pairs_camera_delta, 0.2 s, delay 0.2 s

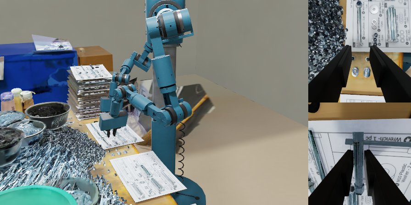R -290 116 2140, -15 94 31, 88 -1 47, 14. L -233 172 1780, -19 71 68, 89 -16 42, 25. Base. Camera 873, 0 -94 -34

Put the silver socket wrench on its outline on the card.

R: position x=+2 y=+4 z=+3 rotation rx=+0.1 ry=+0.0 rz=-0.1 grip=-14 | L: position x=+0 y=+0 z=+0 grip=-1
